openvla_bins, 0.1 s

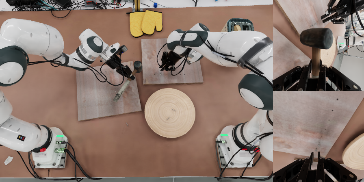R 159 -142 1065, -43 44 79, 31 89 -32, 18. L -29 -76 1005, 69 62 38, 46 3 -89, 26. Camera 1034, -3 -35 -93

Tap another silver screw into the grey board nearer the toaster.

127 138 118 132 133 111 52 128 128 128 128 128 128 1
